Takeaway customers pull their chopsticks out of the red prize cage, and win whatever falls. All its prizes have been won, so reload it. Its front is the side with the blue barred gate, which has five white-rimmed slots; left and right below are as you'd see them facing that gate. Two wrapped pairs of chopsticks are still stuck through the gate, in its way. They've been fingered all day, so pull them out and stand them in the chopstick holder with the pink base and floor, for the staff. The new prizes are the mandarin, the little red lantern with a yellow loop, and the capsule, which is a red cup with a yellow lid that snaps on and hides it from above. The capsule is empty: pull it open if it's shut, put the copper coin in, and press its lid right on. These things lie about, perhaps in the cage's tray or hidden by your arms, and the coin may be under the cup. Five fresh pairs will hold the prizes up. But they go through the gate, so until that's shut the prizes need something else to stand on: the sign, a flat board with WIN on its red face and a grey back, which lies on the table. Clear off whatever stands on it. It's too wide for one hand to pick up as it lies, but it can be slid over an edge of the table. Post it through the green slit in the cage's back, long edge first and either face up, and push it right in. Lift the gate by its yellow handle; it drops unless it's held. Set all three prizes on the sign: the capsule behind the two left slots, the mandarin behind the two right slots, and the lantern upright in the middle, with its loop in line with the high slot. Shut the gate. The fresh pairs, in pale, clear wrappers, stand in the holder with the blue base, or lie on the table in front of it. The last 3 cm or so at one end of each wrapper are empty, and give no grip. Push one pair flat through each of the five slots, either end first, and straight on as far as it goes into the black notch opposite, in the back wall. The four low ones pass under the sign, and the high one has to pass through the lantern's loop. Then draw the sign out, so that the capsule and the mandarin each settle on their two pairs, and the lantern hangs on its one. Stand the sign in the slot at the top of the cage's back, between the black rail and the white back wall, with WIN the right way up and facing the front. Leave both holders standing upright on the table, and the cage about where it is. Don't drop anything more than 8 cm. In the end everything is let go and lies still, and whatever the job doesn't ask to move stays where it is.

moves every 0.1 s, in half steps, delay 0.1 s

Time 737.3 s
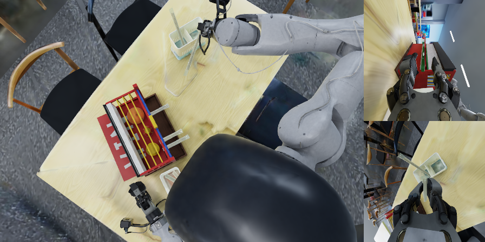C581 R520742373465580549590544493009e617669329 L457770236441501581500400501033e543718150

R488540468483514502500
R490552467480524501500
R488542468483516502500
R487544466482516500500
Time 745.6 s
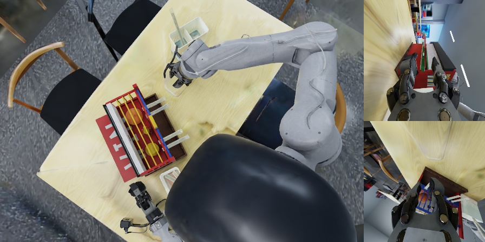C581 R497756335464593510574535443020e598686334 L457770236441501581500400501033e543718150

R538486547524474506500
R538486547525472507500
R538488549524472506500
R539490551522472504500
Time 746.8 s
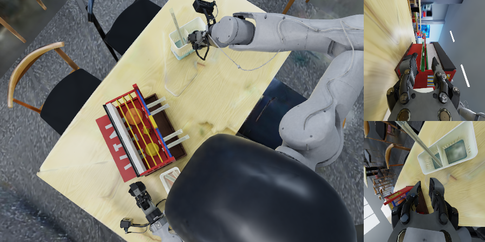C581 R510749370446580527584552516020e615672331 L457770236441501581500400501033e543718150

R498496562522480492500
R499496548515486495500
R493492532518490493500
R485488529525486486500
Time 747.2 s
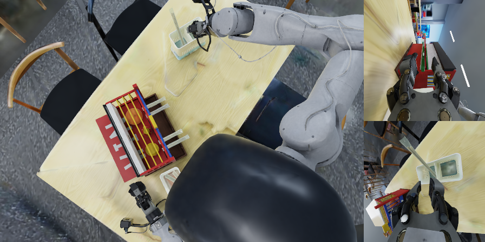C581 R510748379447579532584543532020e612674332 L457770236441501581500400501033e543718150

R477484522530486482500
R476482515530488482500
R471480504530488482500
R472480501530488482500
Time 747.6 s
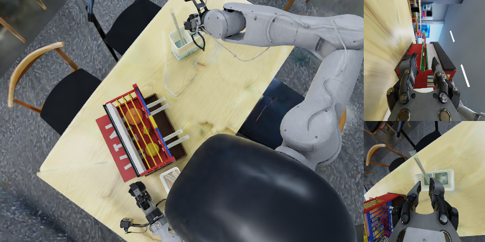C581 R507745384454577543585525546020e609676333 L457770236441501581500400501033e543718150

R469480498530488482500
R470482499531488481500
R473498500518492487500
R480514501506496495500
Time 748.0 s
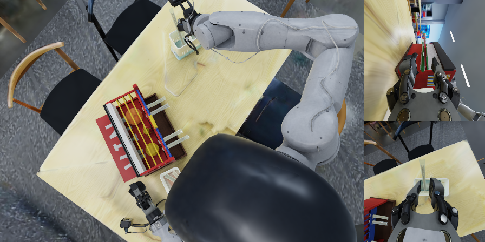C581 R501742385460572556583502556020e603679335 L457770236441501581500400501033e543718150

R491518508503500497500e486520499
R494516508503500497500e490518498
R495516504502500499500
R497514503503500497500
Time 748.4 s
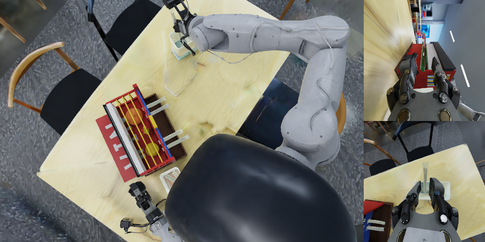C581 R499745386461571558583500556020e600682336 L457770236441501581500400501033e543718150

R495512504
R495512504502498499500
R498510504
R501506502
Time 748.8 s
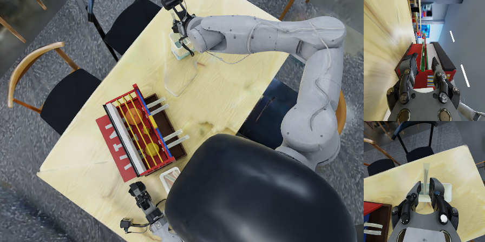C581 R498746387461571559582498557020e599683336 L457770236441501581500400501033e543718150

R500504500
hold
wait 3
R497516508
R492526515
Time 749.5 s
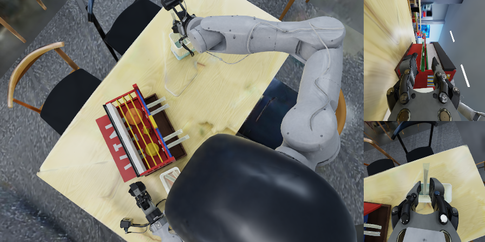C581 R498747388460571559582498557020e598683336 L457770236441501581500400501033e543718150

R492528515
R492522512
R494518511500502500500
R495516510
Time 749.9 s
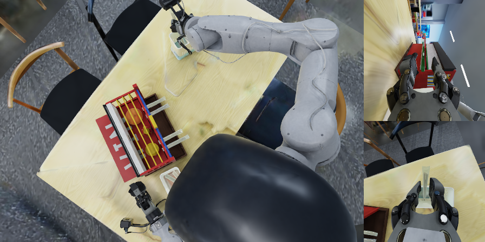C581 R497751391461571559582498557020e595685336 L457770236441501581500400501033e543718150

R495514507
R497508505
R497508505
R497508505
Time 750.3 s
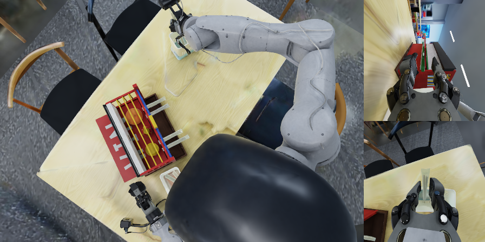C581 R496754392461571559583498556020e593687336 L457770236441501581500400501033e543718150

R495508507
R495508507
R497506503500500500495
R498502501500500500495
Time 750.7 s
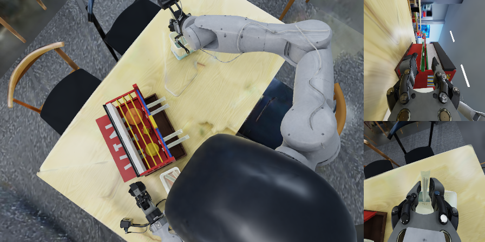C581 R495755393461571559583498556019e592687336 L457770236441501581500400501033e543718150

R500500500500500500491
R500500500500500500492
R500500500500500500493
R500500500500500500495
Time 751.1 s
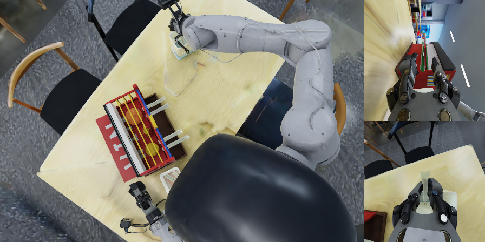C581 R495755393461571559583498556010e592688336 L457770236441501581500400501033e543718150

R500500500500500500495
R500500500500500500495
R500500500500500500505
hold
